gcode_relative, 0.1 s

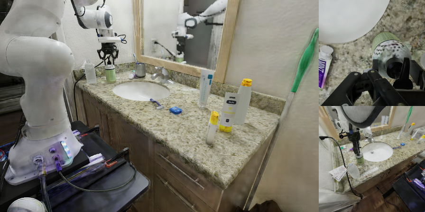R 506 472 134, 0 -1 -100, -92 40 0, 53. Camera -85 -583 379, 65 62 -44, 70 -72 2

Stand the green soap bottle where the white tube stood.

G91 G1 X-0.1 Y-0.1 Z11.2 A0.0 B0.0 C0.0 S51.8
